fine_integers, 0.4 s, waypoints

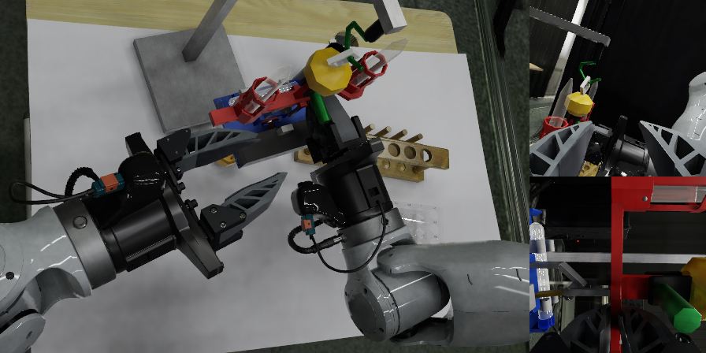R 407 -148 283, 96 29 0, 0 0 100, 8. L 294 -18 390, 39 -92 7, -87 -34 36, 42. Camera 149 203 924, 22 -38 -90, -10 -93 37
40654,-14808,28326,10526,14194,14241,785,29385,-1803,39015,15086,-6421,12653,4219

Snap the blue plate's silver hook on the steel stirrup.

40673,-14913,28325,10581,14196,14188,0,33468,-1235,35015,14054,-9224,13884,4376
